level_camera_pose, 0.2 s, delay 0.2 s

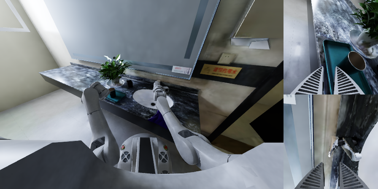R 157 420 784, 7 21 97, -1 98 -21, 34. L -357 451 613, -34 63 70, 61 -42 67, 24. Base. Camera 569, 0 58 81, 100 0 0
R539605446507521597499598479034 L411613403466563570561458567024 B500500500

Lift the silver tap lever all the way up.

done
